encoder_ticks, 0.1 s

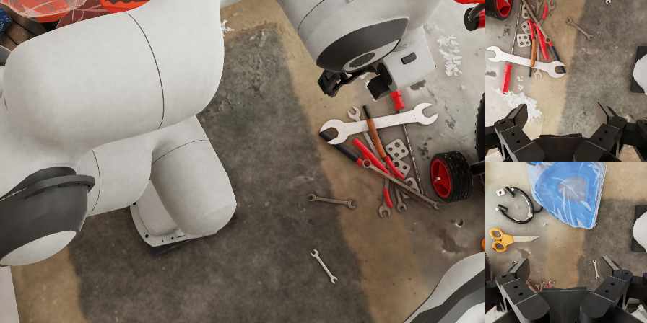R joints -1 -41 1 -154 0 112 45, 326 -211 320, -1 -2 -100, -100 0 1, 85. L joints 4 -41 -1 -154 0 113 45, 329 229 323, 0 1 -100, -100 -6 0, 85. Camera 16 -5 1072, 10 23 -97, 92 -40 0
2037,1583,2057,301,2046,3320,2558,85,2096,1577,2036,300,2045,3329,2560,85

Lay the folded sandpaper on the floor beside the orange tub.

2037,1583,2057,301,2046,3320,2558,85,2193,1589,2067,280,2062,3357,2606,85
